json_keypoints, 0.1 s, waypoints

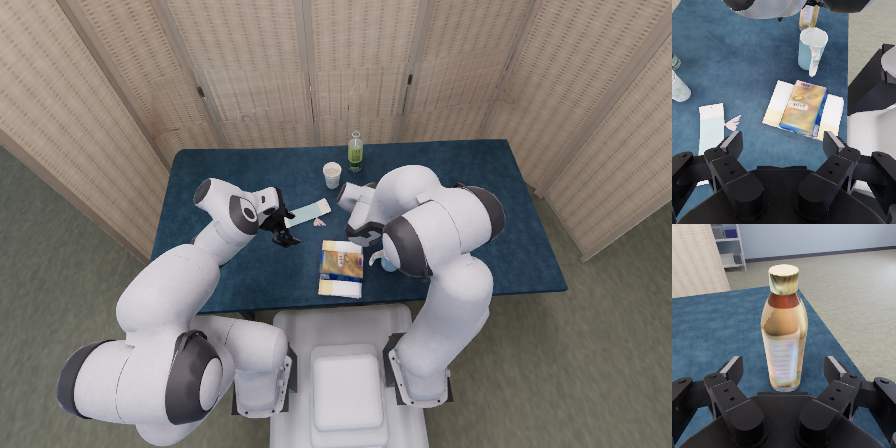R 364 -305 147, -21 -84 -50, -97 24 -1, 85. L 350 120 249, 10 -57 -82, -98 -18 0, 85. Camera -169 -1 1174, 50 -1 -87, -5 -100 -2
{"right": {"points": [388.5, -204.8, 207.7, 414.5, -318.2, 147.5, 312.8, -292.5, 146.6]}, "left": {"points": [337.3, 188.0, 347.4, 298.0, 110.3, 249.5, 401.3, 129.6, 249.1]}}

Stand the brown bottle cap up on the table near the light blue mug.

{"right": {"points": [396.8, -174.5, 242.4, 421.7, -288.4, 182.7, 320.1, -262.1, 182.4]}, "left": {"points": [338.5, 188.3, 346.9, 297.8, 111.3, 249.1, 401.2, 129.2, 248.3]}}
